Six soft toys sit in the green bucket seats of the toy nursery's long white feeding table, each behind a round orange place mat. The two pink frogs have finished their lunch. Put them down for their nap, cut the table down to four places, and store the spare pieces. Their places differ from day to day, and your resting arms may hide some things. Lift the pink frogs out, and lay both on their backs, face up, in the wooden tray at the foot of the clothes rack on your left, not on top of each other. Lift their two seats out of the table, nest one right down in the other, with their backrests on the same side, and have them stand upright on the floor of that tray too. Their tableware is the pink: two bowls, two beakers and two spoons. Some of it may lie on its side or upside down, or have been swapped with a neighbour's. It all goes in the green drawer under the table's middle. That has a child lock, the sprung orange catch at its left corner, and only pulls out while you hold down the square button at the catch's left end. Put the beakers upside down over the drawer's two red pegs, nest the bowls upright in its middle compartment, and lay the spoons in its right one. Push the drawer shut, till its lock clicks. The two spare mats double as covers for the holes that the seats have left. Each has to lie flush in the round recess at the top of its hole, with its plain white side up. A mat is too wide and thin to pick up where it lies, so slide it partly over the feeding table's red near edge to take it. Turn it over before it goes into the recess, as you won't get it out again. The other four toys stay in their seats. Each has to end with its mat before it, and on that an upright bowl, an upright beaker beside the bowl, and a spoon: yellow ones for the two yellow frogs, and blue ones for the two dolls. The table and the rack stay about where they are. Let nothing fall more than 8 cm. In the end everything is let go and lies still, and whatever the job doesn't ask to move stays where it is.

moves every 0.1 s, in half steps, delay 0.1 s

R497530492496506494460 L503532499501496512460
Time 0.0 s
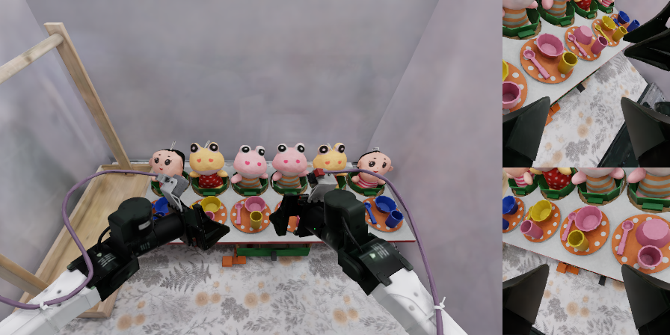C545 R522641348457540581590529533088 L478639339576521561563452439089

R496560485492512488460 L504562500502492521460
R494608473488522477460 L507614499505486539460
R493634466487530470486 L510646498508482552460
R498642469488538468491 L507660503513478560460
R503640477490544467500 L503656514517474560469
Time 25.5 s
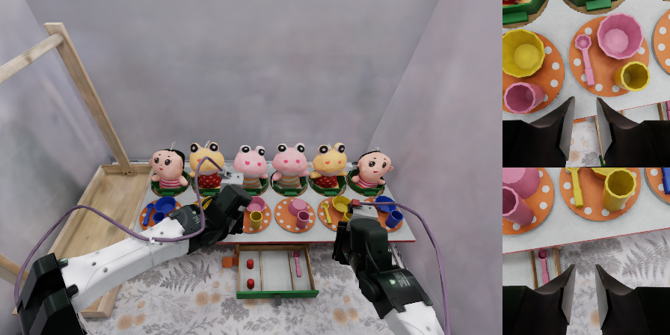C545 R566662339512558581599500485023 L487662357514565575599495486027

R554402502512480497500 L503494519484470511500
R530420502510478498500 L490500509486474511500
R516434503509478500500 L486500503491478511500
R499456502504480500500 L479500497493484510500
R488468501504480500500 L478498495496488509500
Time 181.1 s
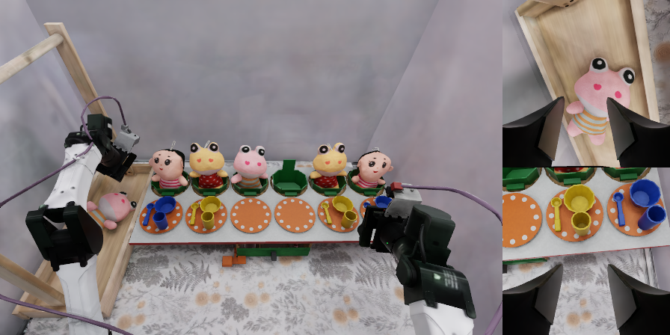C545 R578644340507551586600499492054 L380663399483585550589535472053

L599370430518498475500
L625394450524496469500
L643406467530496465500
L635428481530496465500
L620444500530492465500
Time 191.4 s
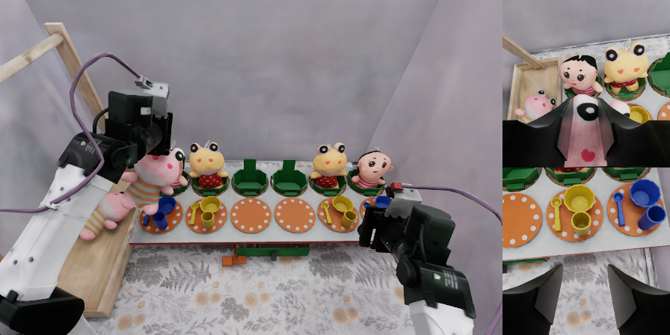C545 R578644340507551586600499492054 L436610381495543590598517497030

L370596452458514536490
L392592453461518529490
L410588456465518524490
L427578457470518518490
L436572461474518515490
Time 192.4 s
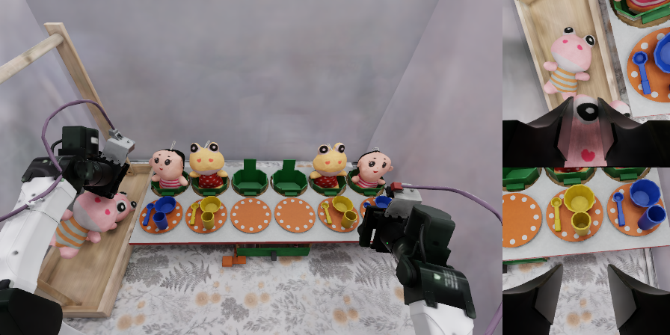C545 R578644340507551586600499492054 L396648367490578561591532474029

L426636446465524500490
L445634461469524497490
L459640473467522494490
L475640487467518494490
L483632495467512496490
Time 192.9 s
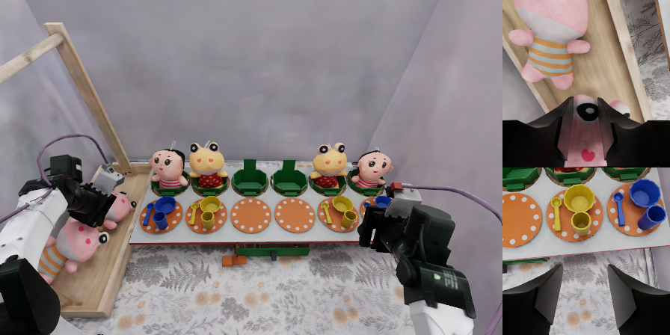C545 R578644340507551586600499492054 L383673358496591542589522461029

L488616497470508498490
L489606495470506498490
L489588491474504500490
L489576486473504501490
L489544486481502503490
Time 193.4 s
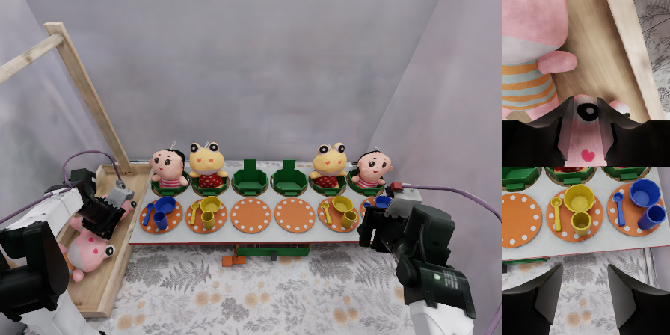C545 R578644340507551586600499492054 L381694358502597525588510454029

L487520490489502506490
L490506489493502506490
L490506487493502506490
L490506487493502506490
L490506487493502506490
L492506488494502504490
L494506489494502504490
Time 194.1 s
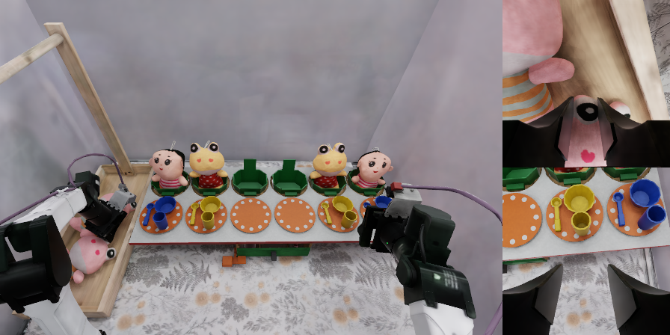C545 R578644340507551586600499492054 L381698358502598521588508454029

L494504489494502504490
L496504489495502502490
L496504489
L497504492
L497504492
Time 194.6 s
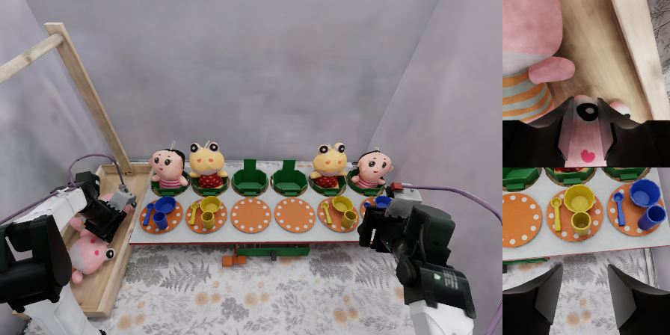C545 R578644340507551586600499492054 L380698358502598521588509453029

L496502494
L498502495
L497502497
L497502497
L497502497
L497502497
L497502497
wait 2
L499500497500500500526
L500498500500500500526
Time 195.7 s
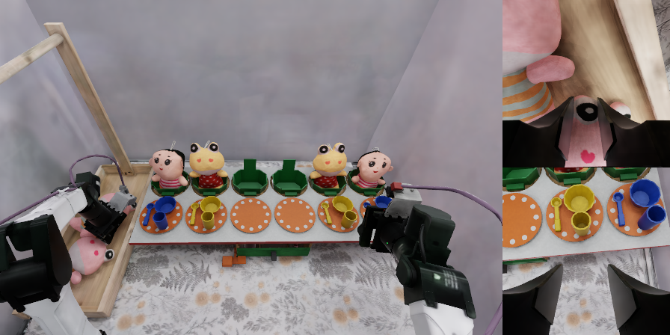C545 R578644340507551586600499492054 L380699357501598519587509452029

L501496503503500499524
L513496506505498493500
L519496511506498492500
L519496511506498492500
L520496509506498492500
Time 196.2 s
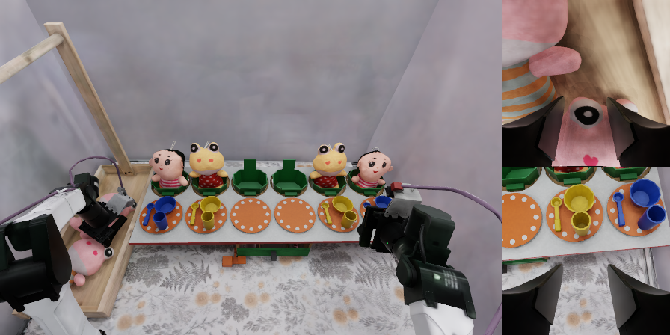C545 R578644340507551586600499492054 L377699356497599517587511452053

L516496507505498493500
L513496506504498495500
L512466507
L511436509
L509416510
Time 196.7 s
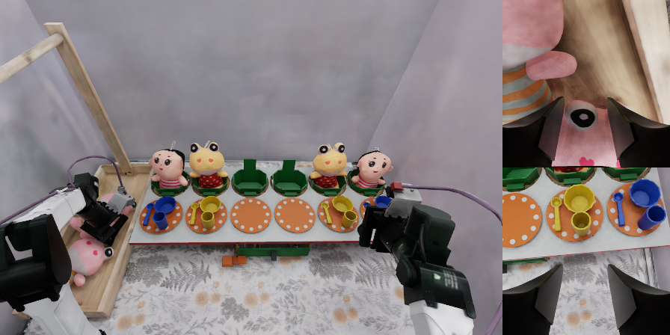C545 R578644340507551586600499492054 L379698356501598518588508453053

L505404513
L505406502
L506410492
L517390470
L525368454504500500500
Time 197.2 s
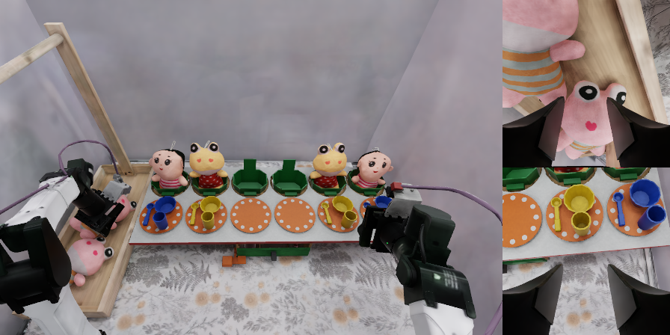C545 R578644340507551586600499492054 L379685358501598519588508454053

L541340437509500500500
L552320427512498499500
L586328444522496494500
L616348464529492489500
L634392493533490484500
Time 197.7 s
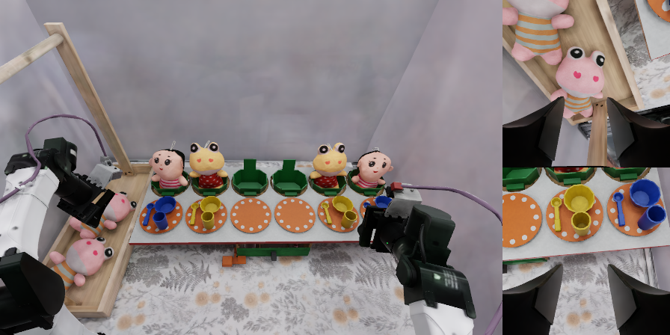C545 R578644340507551586600499492054 L388656350501596529589512455053

L634418517534486482500
L616442535536482483500
L600452550538480484500
L599452568546478485500
L603452574549476487500
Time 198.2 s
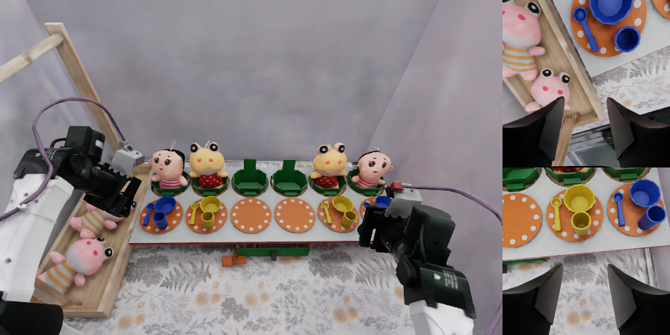C545 R578644340507551586600499492054 L414644351510589544591510460053

L623450589557474486500
L637444601564470484500
L643440613571466483500
L643436617574464480500
L623440617571462479500
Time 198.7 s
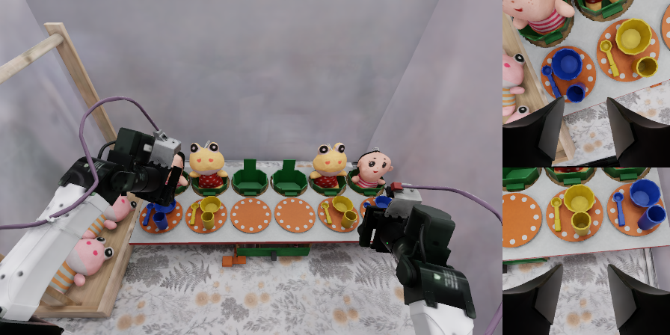C545 R578644340507551586600499492054 L443639362515574566594510467053

L609446615565462481500
L593456611558464482500
L587458601554468482500
L595464603556468481500
L606466608559470480500
